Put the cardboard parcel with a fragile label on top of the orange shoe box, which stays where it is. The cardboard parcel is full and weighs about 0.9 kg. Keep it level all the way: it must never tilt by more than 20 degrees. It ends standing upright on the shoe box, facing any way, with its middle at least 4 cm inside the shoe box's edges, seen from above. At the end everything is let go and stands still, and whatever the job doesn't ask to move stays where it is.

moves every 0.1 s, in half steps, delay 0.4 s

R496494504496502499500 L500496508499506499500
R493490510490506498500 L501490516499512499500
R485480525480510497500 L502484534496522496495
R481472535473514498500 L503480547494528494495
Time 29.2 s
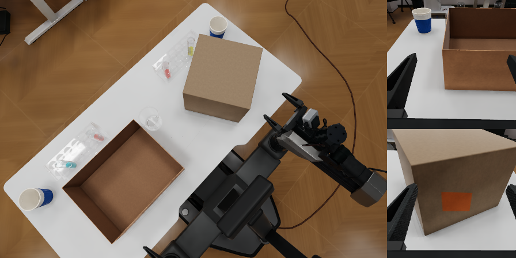C578 R571672305426500568568496574095 L456679184427503568568502573095

R475466546470512498492 L505482557492530491487
R476466559468516498492 L507484562492532491489
R471468559467508501489 L510484562492530494483
R473470562467508501493 L518484568493530496487
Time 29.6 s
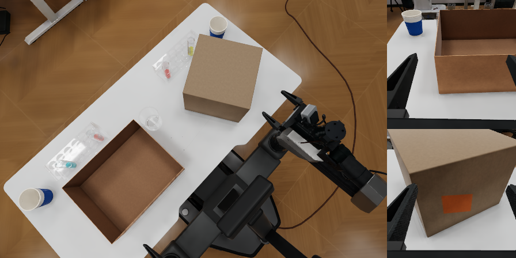C578 R569670307428507569569502572095 L456676188433505574575502567092

R483474569470512501489 L516484565496524496480
R487478573469512502492 L519486565496522496486
R486482569470504504488 L523490567494522497479
R489484572470506504491 L526488567496520499485
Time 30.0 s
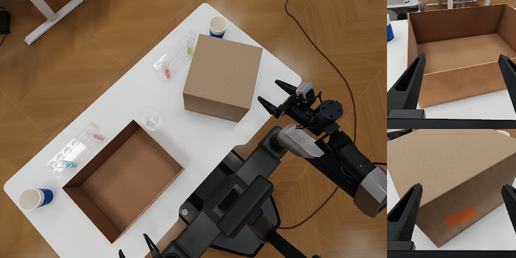C578 R563663317432521570573516567083 L457673200449512585586501551073

R493488573469506505488 L526490567496518499480
R490490571470500506492 L530490568497518497486
R496494571472502505490 L531492567499516499481
R497498569473502507493 L534492567499514499487
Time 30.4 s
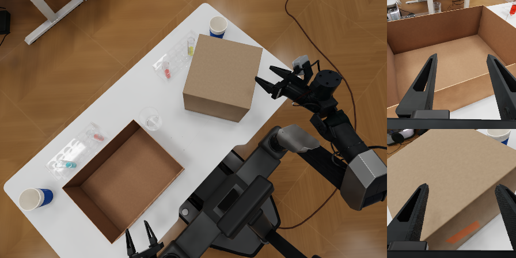C578 R560658329434533567575529559069 L460671212462515591592501538047

R496500565473500509491 L537494564499512499485
R499504562473500509494 L538494566501512499490
R499506559473498507493 L540496564501512499491
R499508557474498508500 L541498563500512500495
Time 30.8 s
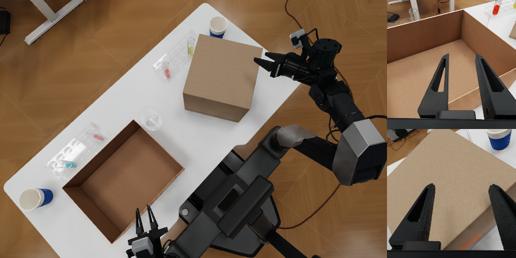C578 R557656342432542559573543553056 L465669225472517594596501528023

R499512554476498509500 L543498562503510500500
R500514550474498508500 L543498562503510500500
R501516547474496508500 L544504560503510500496
R499518545477496508500 L544502560503508500500
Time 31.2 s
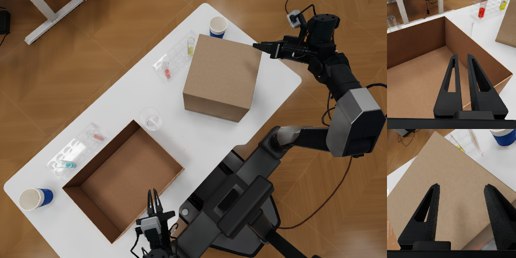C578 R556656354427548549568557546045 L473668239480518596598501520005

R499522542477496508500 L546504559503508500500
R499522537476496509500 L547502557504508499500
R499526534476496509500 L547504557506508500500
R498528532477494508500 L547506557506508500500
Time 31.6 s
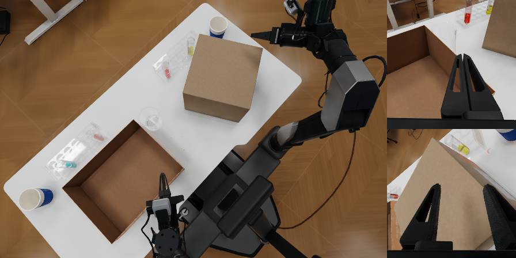C578 R555659363422550538563568538045 L481669251485516598599500515000

R498530530477494508500 L547508557506506500500
R497530528476496509500 L548508556506506500500
R497532525476496509500 L550508555506508500500
R497534523477496508500 L550508555506508500500
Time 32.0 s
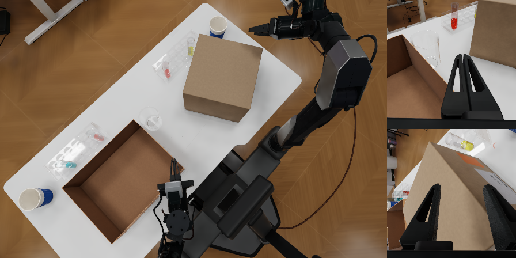C578 R554663368418550527557577530045 L490670262490513599600500510000

R495536518477496508500 L548508553507506499500
R495536515476496509500 L550510555508506500500
R496540513474496508500 L550512555508506500500
R494542511474496508500 L548512553508506500500
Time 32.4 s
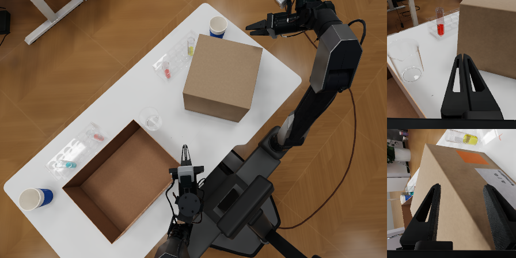C578 R553668372414548517551583522045 L497672271494511599600500506000

R493540507474496508500 L546510548508506500500
R494536506479496507500 L539506540507506499500
R496530504482498504500 L532504533506506500500
R496516501489500503500 L521500519
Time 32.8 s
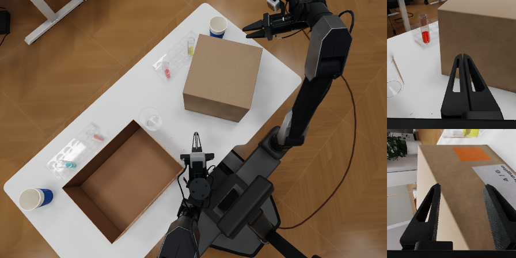C578 R551674375411545506545589510045 L507675282498506600600500503000

R494512500491498503500 L520498515504504499500
R496514499491498503500 L519498517506502500500
R496516499489498503500 L519498517506504500500
R496516499490498501500 L517500514
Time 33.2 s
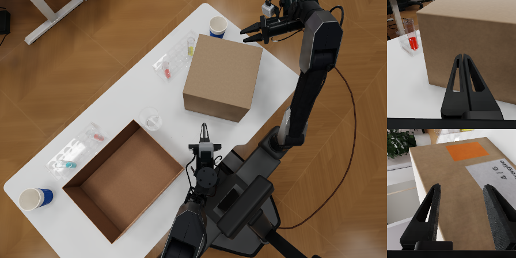C578 R550681376409542499542591499045 L513677289500503600600500500000

R496512499493500501500 L514496512
R496510499493500501500 L515496510504502499500
R496510499491498503500 L515498510
R497512500491498503500 L513502510503502500500
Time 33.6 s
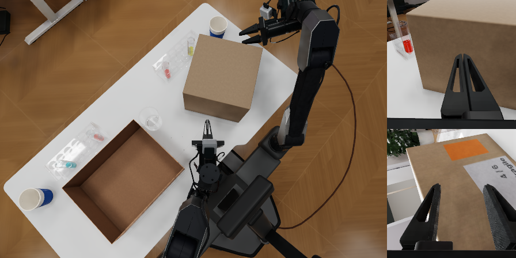C578 R550683376409540496540591495045 L515678292502501600600500498000

R497510500 L508498506
L504496501
L504492499
L504492499
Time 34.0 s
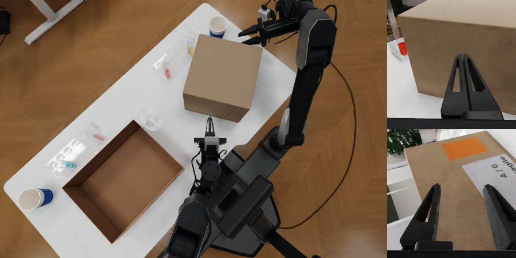C578 R549685375408539494539592492045 L518678295502499600600500498000

L504492499
L503492500
L503494500
hold
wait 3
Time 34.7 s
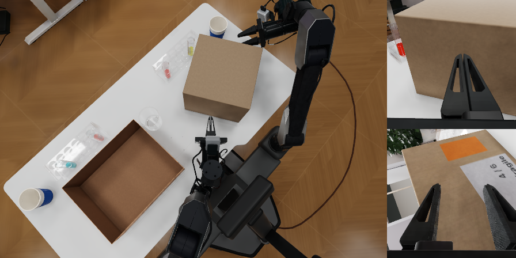C578 R549685375408539493539592491045 L518678295503499600600500497000

R482500493497498500500 L503510514
R464500485497494500500 L505520531
R457500475496486501500 L509528544
R464496474496484501500 L508526545
R472498477496484501500 L505518540
R483504488496490501500 L502510526
R490502490 L501508521
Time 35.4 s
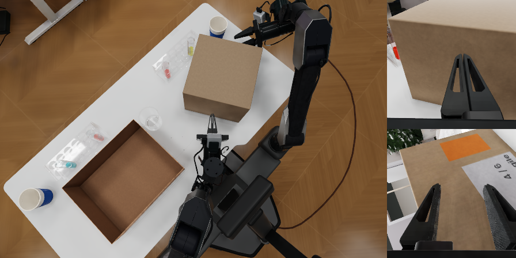C578 R545686373408538489539591489045 L520679299503497600600499497000

R495502486 L502506523
R495500483 L501506521
R493496484500498500500 L501506518
R496496487 L501506516
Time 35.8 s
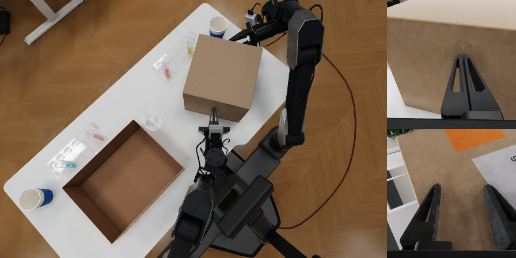C578 R540685369409537480539591490045 L522682305503497600600500497000

R493498484 L500504511
R491498479 L500504508
R489498477 L500504506
R489498477496496499500 L500504506
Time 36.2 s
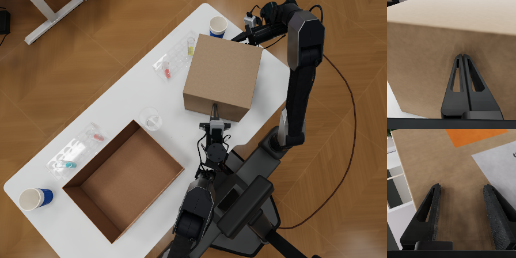C578 R539686367409537480539592491045 L522682308503497600600500497000

R489498477494496500500 L500504506
R488498479493494498500 L499504504
R489498480493494498500 L499504504
R489498480493496498500 L499504504
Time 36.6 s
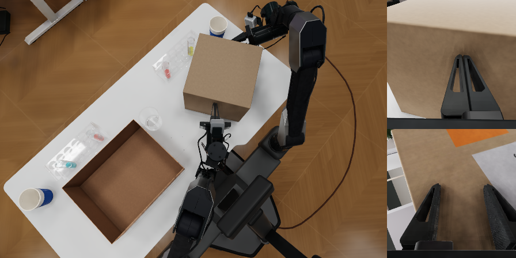C578 R539686367409537482539592492045 L523682309503498600600500497000

R488498479494496500500 L499504504
R488498479494496500500 L499504504
R491498479494496500500 L499504504
R489498480494494500500 L499504504
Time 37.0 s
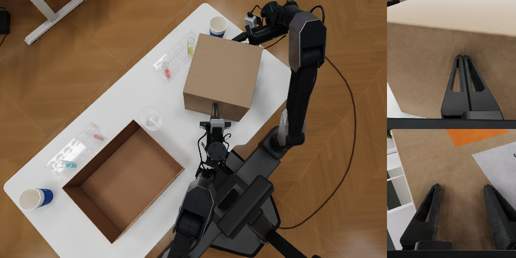C578 R539686367409537482539592492045 L523682309503498600600500497000

R488498479493494498500 L499504504
R491498479493496498500 L499506504
R491498479493496498500 L499504504
R488498479494496500500 L499504504
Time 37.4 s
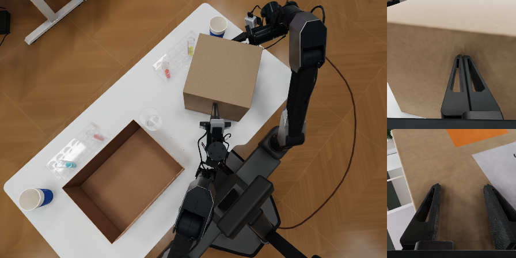C578 R539686367409537483539592492045 L523682309503498600600500497000

R485490476494496500500 L499488504
R481482471493496498500 L500472503
R479466464494494500500 L499454499500502500500
R481452457494494503500 L497444494
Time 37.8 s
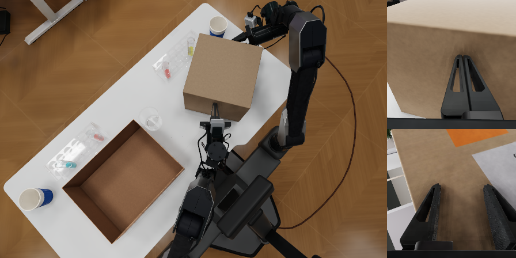C578 R539686367409537482539592492045 L523682309503498600600500497000

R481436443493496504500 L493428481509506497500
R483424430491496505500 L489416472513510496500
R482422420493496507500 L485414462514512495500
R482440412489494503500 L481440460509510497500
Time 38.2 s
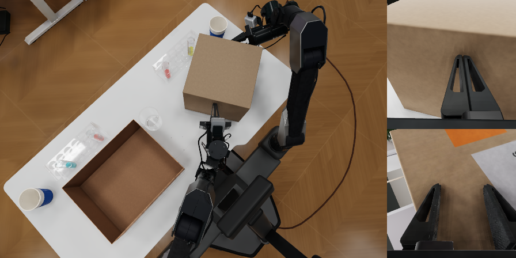C578 R539685367410539483541591491044 L522681309503503600600502497000

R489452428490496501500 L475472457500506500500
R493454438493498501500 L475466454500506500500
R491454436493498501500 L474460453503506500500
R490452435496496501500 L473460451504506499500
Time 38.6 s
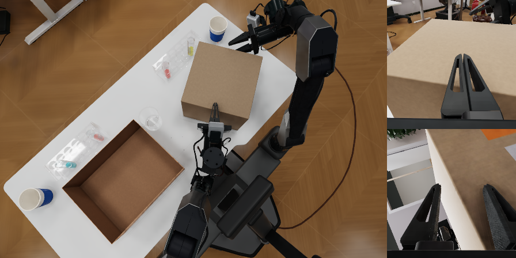C578 R537673357409536482538592490044 L521666303510495599600500490000

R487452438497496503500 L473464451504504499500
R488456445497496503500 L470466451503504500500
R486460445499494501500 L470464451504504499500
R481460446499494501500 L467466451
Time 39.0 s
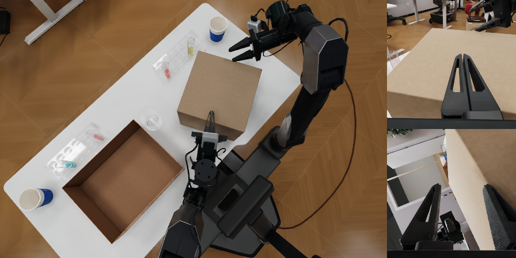C578 R536664346409535479538591486044 L517660294515494599599500485000

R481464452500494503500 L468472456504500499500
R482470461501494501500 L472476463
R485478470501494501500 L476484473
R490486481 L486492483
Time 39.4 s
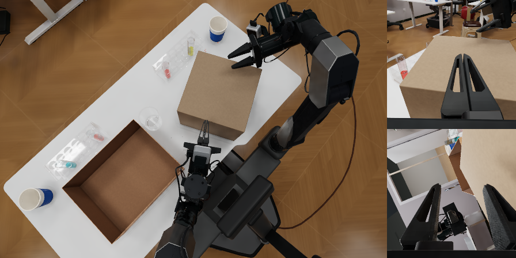C578 R533656335409533475538591483044 L512652285518491598598500482000

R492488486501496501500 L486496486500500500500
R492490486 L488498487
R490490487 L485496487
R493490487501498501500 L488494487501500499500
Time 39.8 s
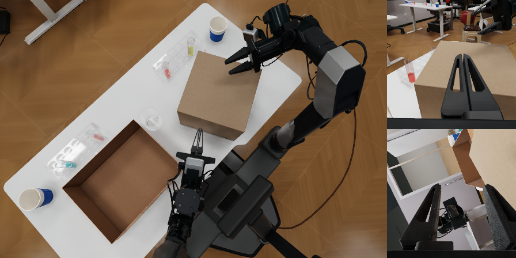C578 R530651328410532472537591484044 L508647278518489598598501482000

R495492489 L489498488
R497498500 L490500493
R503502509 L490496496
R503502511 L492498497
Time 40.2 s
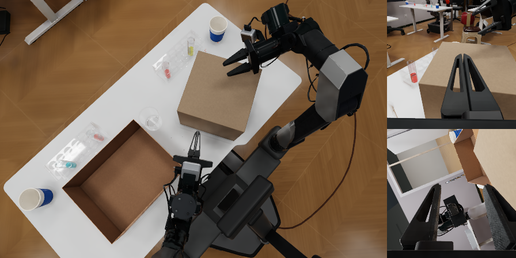C578 R528649325410531470537592484044 L506646275518488598598501482000

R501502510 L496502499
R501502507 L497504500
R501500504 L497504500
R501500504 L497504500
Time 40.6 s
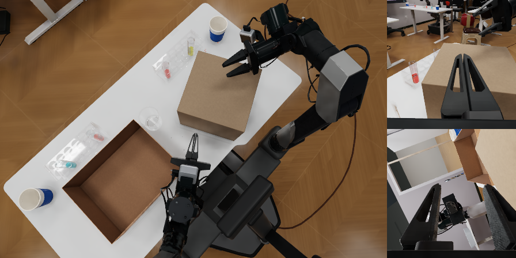C578 R527648324410531469537592485044 L505645274518487598598501482000

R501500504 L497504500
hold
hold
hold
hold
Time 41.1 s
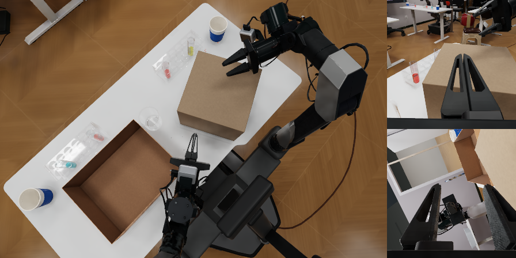C578 R527648325410531469537592484044 L504645274518487598598500482000

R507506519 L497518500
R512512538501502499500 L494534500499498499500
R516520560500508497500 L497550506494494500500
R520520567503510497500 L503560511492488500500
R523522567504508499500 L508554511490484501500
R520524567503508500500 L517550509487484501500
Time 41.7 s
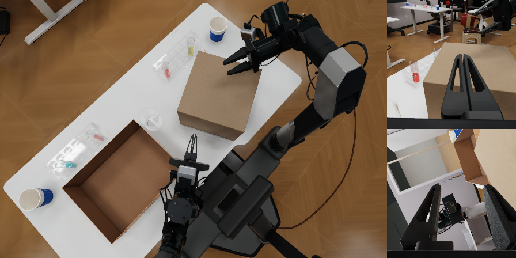C578 R528649327410531470537592486044 L504646274518487598598500482000

R520532567501508499500 L520542503484484501500
R521534563503508500500 L520540500482486501500
R520540558500506500500 L520538498482486498500
R520546556500504500500 L517536497482484498500
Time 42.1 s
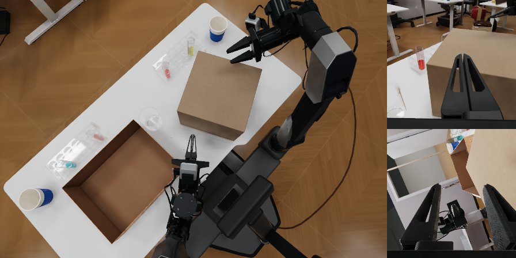C578 R532653340409533475537592487044 L503657276508493599600499492000

R517554547499504499500 L520540500483486500500
R516560540 L521540502486486500500
R512566524 L524546510492484500500
R510572513499500499500 L527550519494484500500
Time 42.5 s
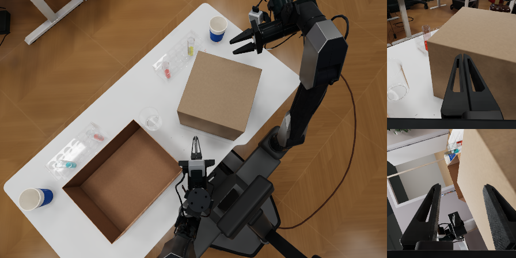C578 R536660351408533480536593488044 L505665275496506600600498504000

R503572489499498499500 L531552532501486501500
R499566476499496499500 L530546540507486504500
R498540477 L521532527506492503500
R492526472 L521526527507494504500
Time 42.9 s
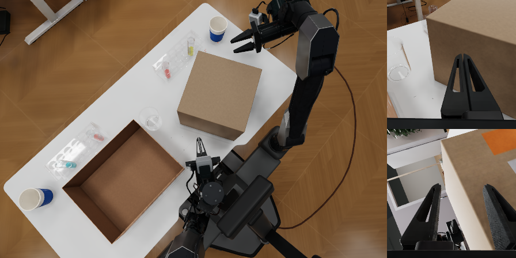C578 R539671358408533481536593488044 L508673276484514598599498516000

R489524469501496499500 L516514531511492503500
R489524463 L521520533511492503500
R491516476 L515518522506496503500
R492510477 L512510519504498501500
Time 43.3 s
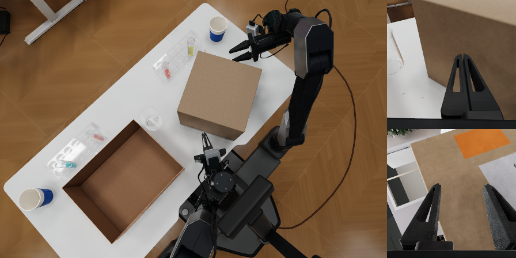C578 R539683356408534480537592487044 L512681282476511596597500524000

R493506479500496500500 L510504519504498501500
R493506479 L510502519506496500500
R493504481 L508506514
R493504481 L507504513504498501500
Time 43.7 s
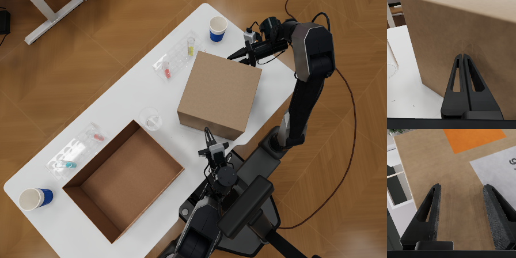C578 R538687351408534479537592487044 L515685287472506596596501528000

R493500481 L510500510
R491500479 L513500507
R491498476 L511500506
R491500479 L511498506
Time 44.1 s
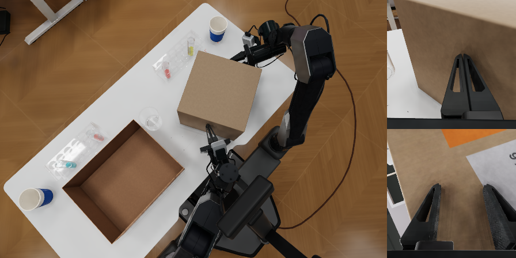C578 R537688349409534478537592488044 L515685290470503595595500530000

R491500479496496499500 L513500504
R492500480494496500500 L511498503
R492500480494496500500 L511498503
R492500480494496500500 L511500503
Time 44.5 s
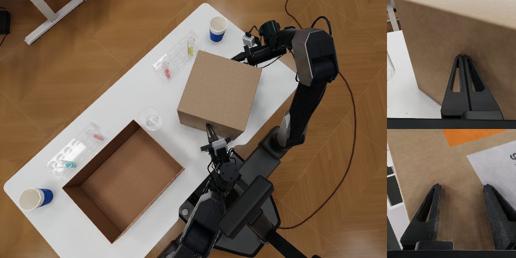C578 R537688348408534480537592490044 L516685291468502595595500532000

R492500480494496500500 L511500503
R492500480494496500500 L511500503
R492500480494496500500 L513500504
R492500480494496500500 L511500503
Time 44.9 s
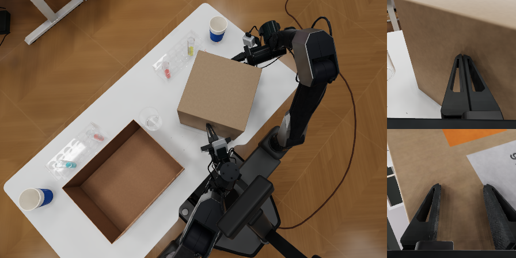C578 R537688348408534480537592490044 L516685291468502595595500532000

R492500480494494500500 L511498503
R492500480494494500500 L510498504
R492500483494496500500 L510500504
R490500481494496500500 L513500504
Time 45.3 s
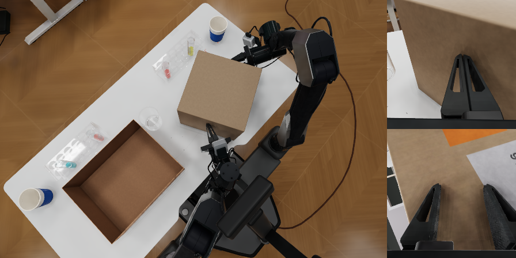C578 R537688348408534480537592489044 L516685291468502595595500532000

R492500480494496500500 L513500504
R488494476494496500500 L514488506
R485490470494496500500 L518480507
R484480469497494500500 L518466507
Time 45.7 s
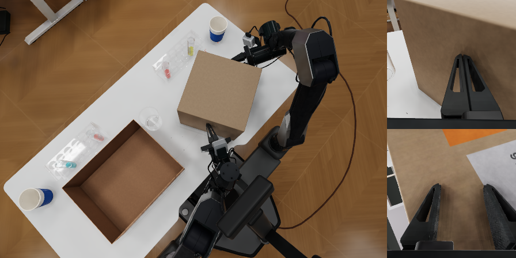C578 R537688348408534480537592490044 L516685291468502595595500532000

R484470469496492501500 L521456507504506499500
R484460469494492506500 L521450507506508497500
R485452470496492507500 L521440507509508495500
R486450471496494507500 L521438507513510493500
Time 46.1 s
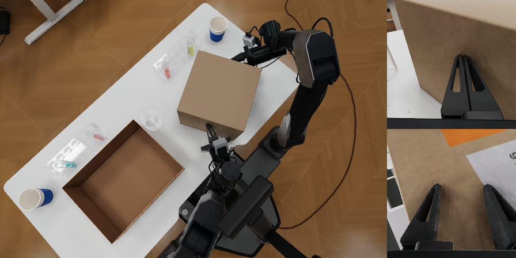C578 R537688348409536482539592489044 L515685291466505594594503534000

R486452474496494507500 L521440507513510493500
R489460480496492507500 L518448507513510493500
R492468486496492507500 L514454506511510492500
R492478486493494507500 L515462507510508493500
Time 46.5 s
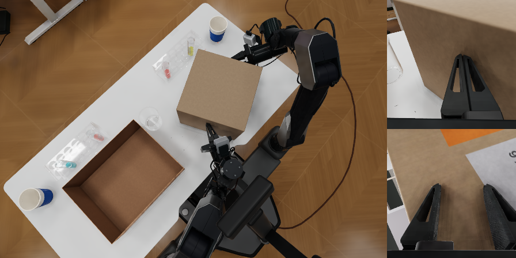C578 R537685348409538481540591489044 L515682291465507594594506534000

R492484483494496506500 L514468506511508495500
R490482484496498507500 L514468506511506495500
R490482484497498506500 L514470506510506493500
R492480483498496507500 L514470506509506495500
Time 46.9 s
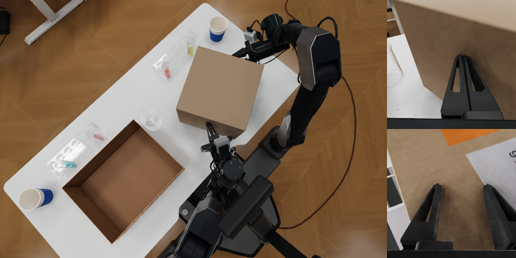C578 R537681348409537480540591489044 L515679291466506594594505533000

R492480483498496507500 L514470506510506496500
R490480484497496506500 L514468506511506495500
R490480484497496506500 L514468506510506493500
R490480484497496506500 L514470506510506493500
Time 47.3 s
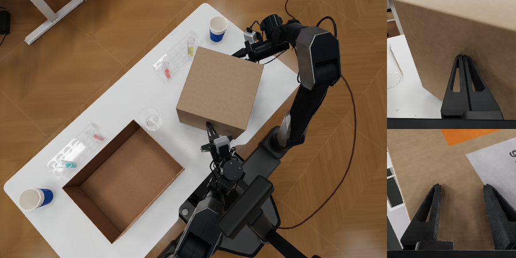C578 R537681348409537479540591488044 L515678291467506594594505533000

R492482483497496506500 L514470506510506493500
R492482483497496506500 L514470506511506495500
R490482484497496506500 L514470506511506495500
R490484484497496506500 L514470506510506493500
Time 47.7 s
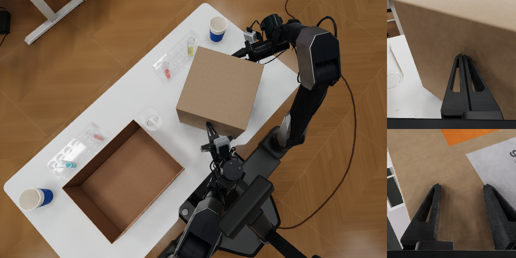C578 R537681348409537479540591488044 L515678291467506594594505533000

R492484483497496506500 L514470506509506495500
R492484483497496506500 L514470506509506495500
R492484483497498506500 L514468506510506496500
R492484483497498506500 L514468506511506495500
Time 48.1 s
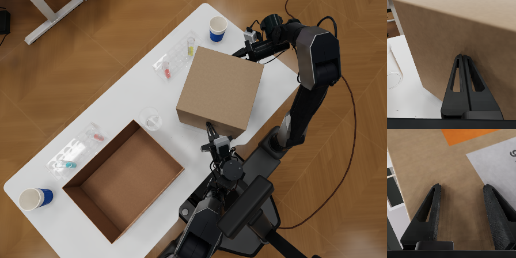C578 R537681348409537479540591488044 L515678291467506594594505533000

R492482483498496507500 L514468506510506493500
R490480484498496507500 L514470506510506493500
R490480484497496506500 L514470506510506493500
R489468474497496506500 L515458505511508495500
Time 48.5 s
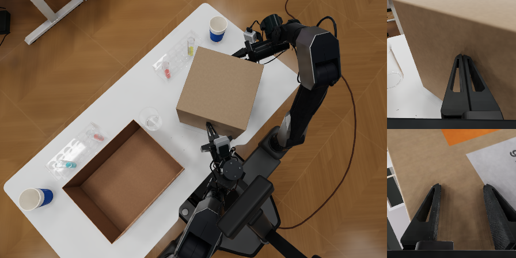C578 R537681348409537479540591488044 L515678291467506594594505533000

R485458464497498506500 L517446503511510495500
R485444453498498507500 L513434496511518495500
R486436445498498507500 L512428489514526495500
R484432437496498507500 L505426482516532496500
